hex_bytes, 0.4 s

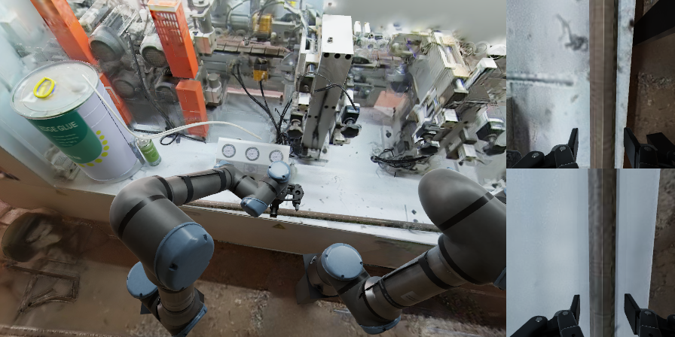R 801 1045 369, 1 100 3, -12 3 -99, 52. L 77 1046 460, 0 100 2, -13 2 -99, 52. Camera 1687, -1 85 53, 100 1 0

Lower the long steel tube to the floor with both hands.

8007FD84480080080067F7FE803843800800800681
